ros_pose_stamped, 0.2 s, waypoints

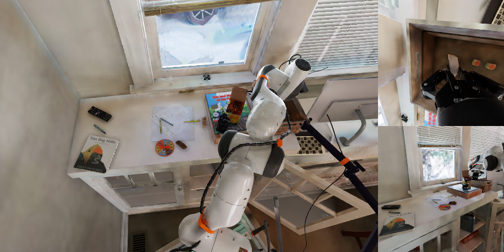R 450 -664 48, 22 -11 -97, -95 22 -24, 26. Camera -27 113 1013, 47 -25 -84, -47 -88 0
pose: {position: {x: 0.4496, y: -0.6637, z: 0.0479}, orientation: {x: -0.615, y: 0.778, z: -0.113, w: 0.053}}
gripper: {position: 0.0259}

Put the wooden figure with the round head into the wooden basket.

pose: {position: {x: 0.4582, y: -0.6664, z: 0.0351}, orientation: {x: -0.620, y: 0.772, z: -0.119, w: 0.071}}
gripper: {position: 0.0000}
